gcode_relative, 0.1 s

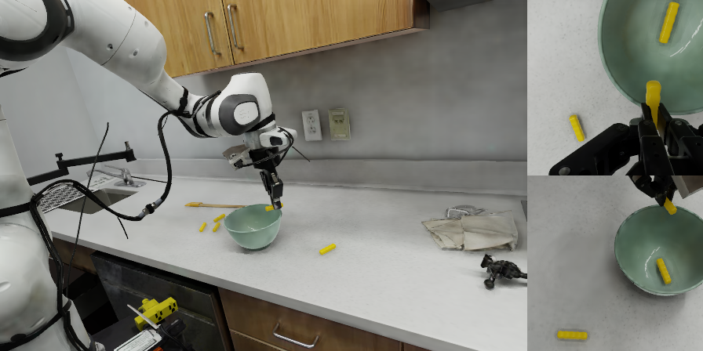R 542 85 122, 4 -1 -100, 33 94 0, 10. Camera 118 -556 467, 50 80 -32, 80 -57 -17

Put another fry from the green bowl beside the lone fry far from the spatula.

G91 G1 X8.9 Y-9.9 Z-3.6 A0.1 B0.2 C-0.5 S0.0
